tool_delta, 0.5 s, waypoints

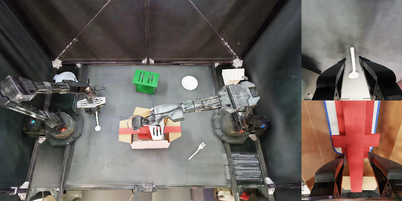R 40 910 260, 0 100 -2, -4 2 100, 42. L -302 1015 378, 4 97 -26, 98 1 19, 25. Camera 1033, 1 91 42, 100 -1 0

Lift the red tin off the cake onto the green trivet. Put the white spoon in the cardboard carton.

R501500504499499500458 L499500507500500499475
